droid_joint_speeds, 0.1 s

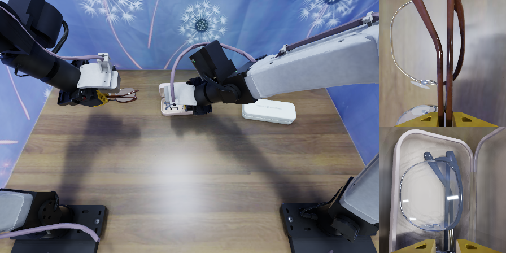R joints 43 110 60 -2 -6 -59, 327 18 45, 38 51 -78, 87 10 49, 12. L joints -6 81 58 -53 20 82, 278 228 129, 20 -35 -91, -98 -3 -21, 7. Camera -14 12 498, 48 -1 -87, -1 -100 0

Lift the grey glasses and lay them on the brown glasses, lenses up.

[0.00, 0.01, 0.01, 0.00, 0.00, 0.00, 0.88, 0.00, 0.00, 0.00, 0.00, 0.00, 0.00, 0.97]
